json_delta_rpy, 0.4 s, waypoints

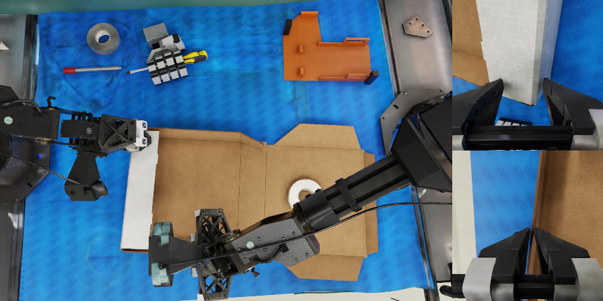R -225 50 62, -7 39 -92, 100 0 -8, 3. L 6 166 67, 5 -44 -90, 6 90 -44, 40. Camera -170 -7 771, 20 -1 -98, -6 -100 0

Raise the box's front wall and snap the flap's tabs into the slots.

{"right": {"position": {"x": 10.0, "y": -0.9, "z": -12.9}, "rotation": {"roll": -1.1, "pitch": -1.2, "yaw": 0.5}, "grip": 0.00}, "left": {"position": {"x": 0.9, "y": 0.4, "z": -10.7}, "rotation": {"roll": 17.3, "pitch": -11.2, "yaw": -0.7}, "grip": 0.62}}
